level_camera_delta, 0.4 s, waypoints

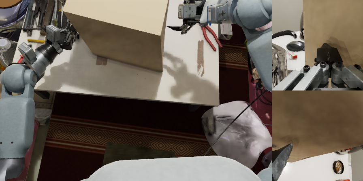R 104 687 511, -69 58 43, -8 -65 76, 101. L -203 752 505, 60 12 79, 80 -11 -59, 0. Camera 901, 0 95 31, 100 0 0

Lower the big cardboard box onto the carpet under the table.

R492476487501498502500 L515476485501503499500
